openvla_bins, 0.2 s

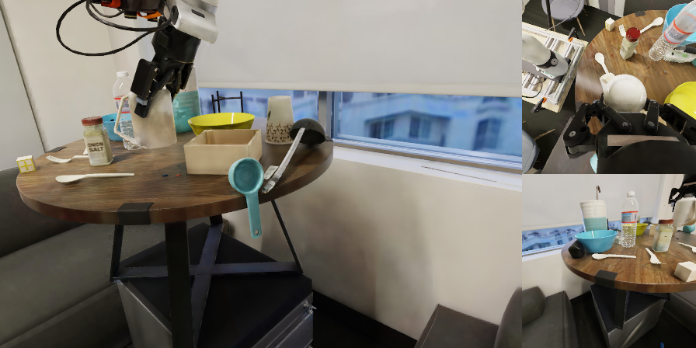R -206 -122 610, -44 78 44, 27 -35 90, 79. Camera 226, -5 -93 -36

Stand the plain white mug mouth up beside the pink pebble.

131 136 115 129 155 138 111
